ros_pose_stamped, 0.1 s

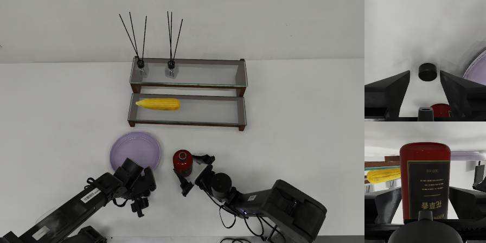R 265 7 66, 64 74 -19, -76 65 0, 69. L 169 147 19, 9 -28 -96, 95 32 -1, 48. Camera -10 -7 906, 47 1 -88, -1 -100 -2
right_pose: {position: {x: 0.2652, y: 0.0068, z: 0.0662}, orientation: {x: -0.321, y: 0.701, z: 0.266, w: 0.578}}
right_gripper: {position: 0.0695}
left_pose: {position: {x: 0.1691, y: 0.1474, z: 0.0191}, orientation: {x: 0.576, y: 0.804, z: -0.088, w: 0.116}}
left_gripper: {position: 0.0475}

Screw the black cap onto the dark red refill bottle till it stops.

right_pose: {position: {x: 0.2654, y: 0.0067, z: 0.0663}, orientation: {x: -0.320, y: 0.702, z: 0.266, w: 0.578}}
right_gripper: {position: 0.0283}
left_pose: {position: {x: 0.1750, y: 0.1433, z: 0.0118}, orientation: {x: 0.576, y: 0.803, z: -0.082, w: 0.124}}
left_gripper: {position: 0.0040}
